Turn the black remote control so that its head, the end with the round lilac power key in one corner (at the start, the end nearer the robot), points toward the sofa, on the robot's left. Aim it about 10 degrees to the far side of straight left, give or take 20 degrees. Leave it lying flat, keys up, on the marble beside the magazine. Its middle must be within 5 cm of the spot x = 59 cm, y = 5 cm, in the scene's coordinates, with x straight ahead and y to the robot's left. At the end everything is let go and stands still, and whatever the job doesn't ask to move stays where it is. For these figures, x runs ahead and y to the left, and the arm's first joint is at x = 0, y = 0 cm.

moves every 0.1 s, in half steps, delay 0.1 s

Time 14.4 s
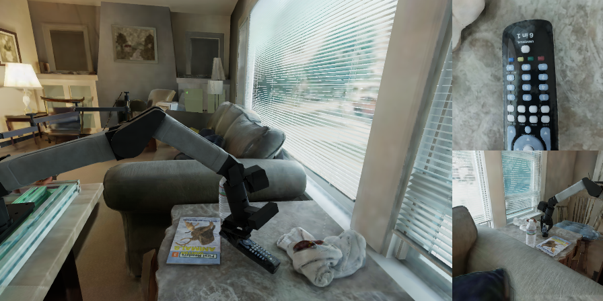C516 R515614389528595489426514435045

R530436517504564480490
R533440517502564478490
R537446518502564476490
R541460519503564474490
R529492512501556480490
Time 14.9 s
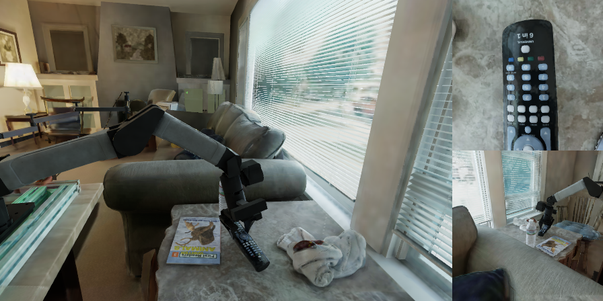C516 R514610393527594479408519465045

R519522505499546486490
R511532496498536490490
R508526494495524493490
R512510495496514492490
R520498498498508490490
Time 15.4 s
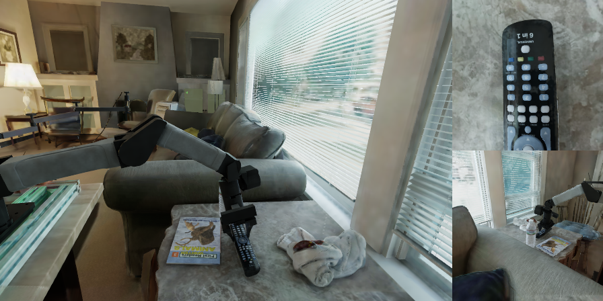C516 R514617394525593473403521486045

R520494501498506490490
R518498500498504490490
R516502500496504492490
R514504499496504492490
R510502498497504495490
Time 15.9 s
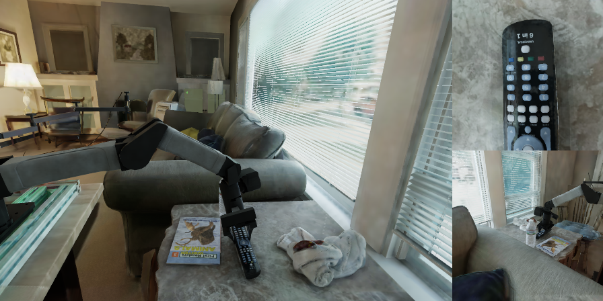C516 R515619394526593474404523488045

R510498498497502495490
R511494499497502495490
R511494499497502495490
R511494499497502495490
R510494498497502495490
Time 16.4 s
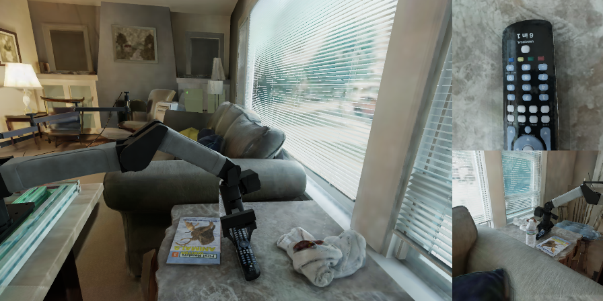C516 R515620394526593473404524488045

R507494498497502495490
R507496498
R504496498
hold
hold
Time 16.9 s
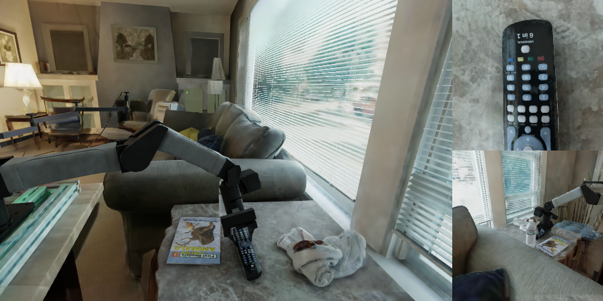C516 R516619394528592472404526488045

hold
hold
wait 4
R497496500499500502514
R497496500499500502506
R499494502499500502512
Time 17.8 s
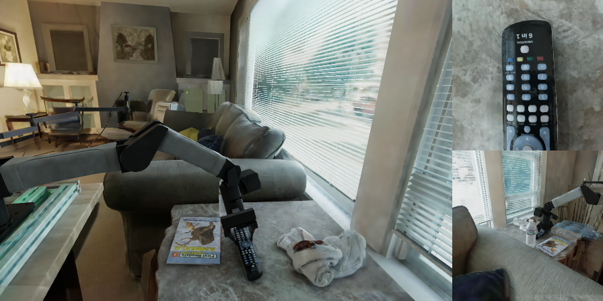C516 R517620394528592471404526489051

R502490501
R507484504503500500516
R513478506503500497507
R516460506503500497512
R518448507504500495506
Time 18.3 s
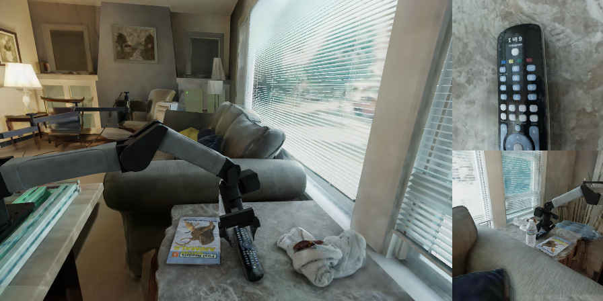C516 R515619393526592470404524488069

R518424507504500495505
R515398507505500494500
R519368511506500490500
R523346514509500486500
R512364510507500488500
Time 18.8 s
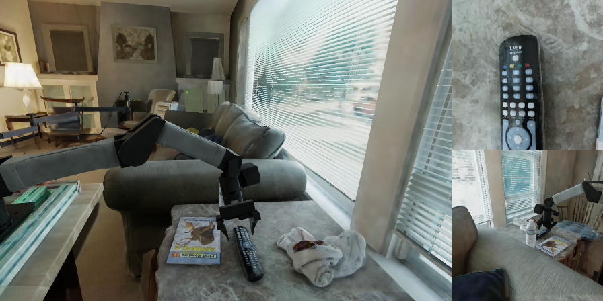C516 R514610393524592469403521488074

R502400507506500492500
R495444503
R493472502
R495480503
R501474506
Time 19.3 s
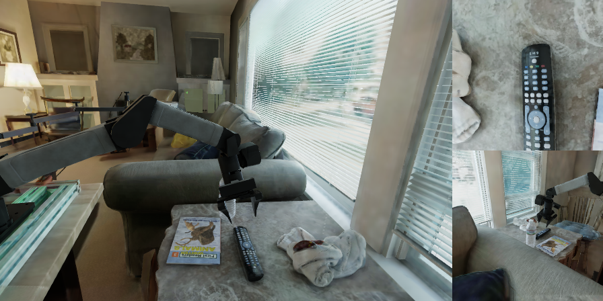C516 R514598393527592470404525488074

R505470507
R505470507
R505470507
R505470507
R508472506
R503482505
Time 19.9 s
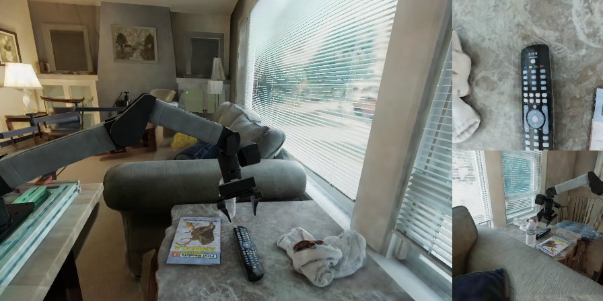C516 R514596393527592471404525488074

R502494504
hold
hold
hold
hold
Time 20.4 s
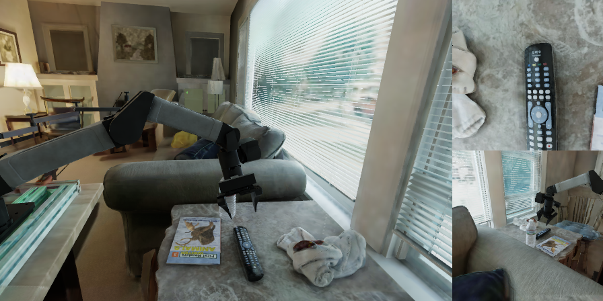C516 R515594394528592472404526489074

hold
hold
hold
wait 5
R498504499
R498506499
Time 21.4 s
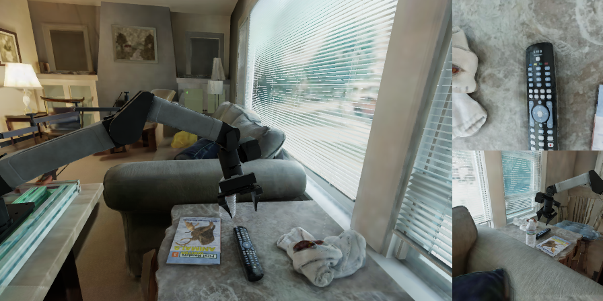C516 R515594394528592472404526489074

done
